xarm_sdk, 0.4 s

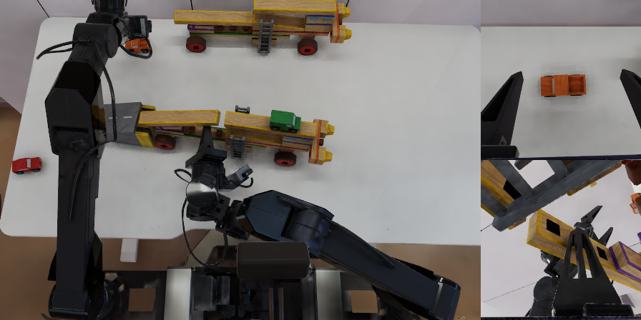R 352 104 120, 100 -1 -1, 0 49 -87, 0. L 626 293 113, 68 0 -73, 1 -100 0, 85. Camera -1 33 954, 32 0 -95, 0 -100 0
right.set_servo_cartesian([352.5, 104.1, 119.9, -90.4, 29.4, -90.5])
right.set_gripper_position(0)
left.set_servo_cartesian([626.0, 293.4, 112.7, 179.8, -43.2, 0.8])
left.set_gripper_position(746)

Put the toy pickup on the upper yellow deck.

right.set_servo_cartesian([352.5, 104.1, 119.8, -90.4, 29.4, -90.5])
left.set_servo_cartesian([626.5, 298.8, 98.5, 179.6, -42.1, 1.2])
left.set_gripper_position(752)
